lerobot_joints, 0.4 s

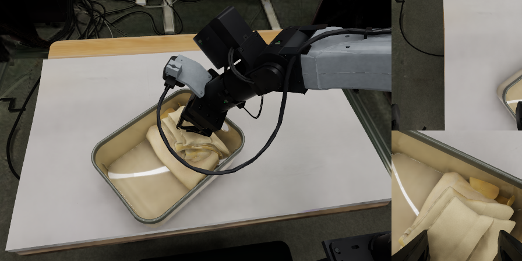R joints 45 102 72 -28 -11 -13, 290 30 117, 23 50 -83, 88 -47 -4, 59. L joints 13 77 99 -85 6 11, 273 351 321, 47 -1 -88, 0 -100 1, 98. Camera -20 80 565, 51 -12 -85, -14 -99 5
{"right_j1.pos": 45.2, "right_j2.pos": 102.2, "right_j3.pos": 72.4, "right_j4.pos": -28.0, "right_j5.pos": -10.7, "right_j6.pos": -13.0, "right_grip.pos": 60, "left_j1.pos": 12.5, "left_j2.pos": 76.8, "left_j3.pos": 98.6, "left_j4.pos": -84.6, "left_j5.pos": 6.4, "left_j6.pos": 10.7, "left_grip.pos": 100}

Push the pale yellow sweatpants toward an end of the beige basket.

{"right_j1.pos": 47.9, "right_j2.pos": 80.5, "right_j3.pos": 66.4, "right_j4.pos": -37.3, "right_j5.pos": -3.8, "right_j6.pos": -4.1, "right_grip.pos": 61, "left_j1.pos": 12.5, "left_j2.pos": 76.8, "left_j3.pos": 98.6, "left_j4.pos": -84.6, "left_j5.pos": 6.4, "left_j6.pos": 10.7, "left_grip.pos": 100}
